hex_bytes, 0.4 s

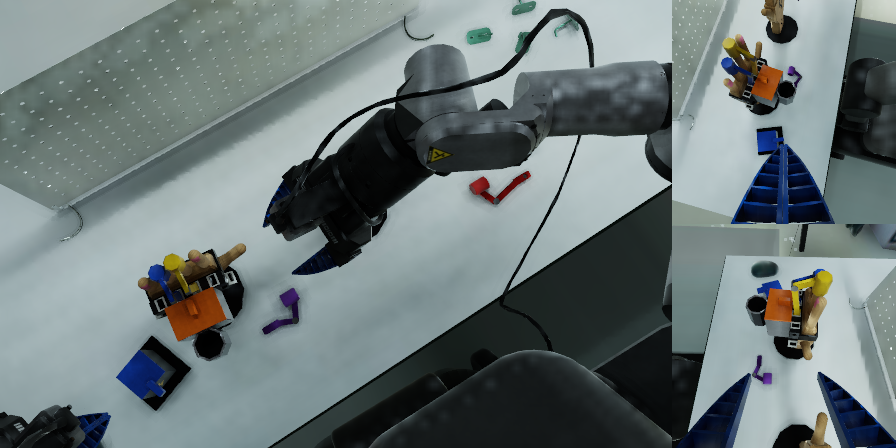R -62 806 136, -61 71 -36, -53 -3 85, 67. L -263 734 -78, 39 82 41, 73 0 -69, 0. Camera 1055, 0 98 20, 100 0 0

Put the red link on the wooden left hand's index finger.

3686C864C74A22B818553800800800800800800FFF
